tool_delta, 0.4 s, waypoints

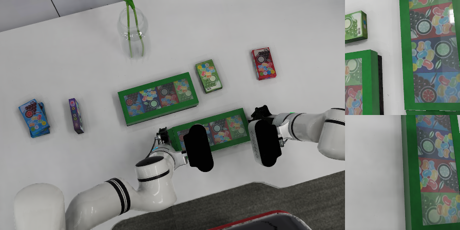R 206 1059 272, -29 92 27, -24 -35 91, 10. L -10 1054 214, 7 93 37, 26 34 -90, 9. Camera 1077, 0 96 27, 100 0 0

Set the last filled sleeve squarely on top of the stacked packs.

R504500501500500500499 L507502504500505501499
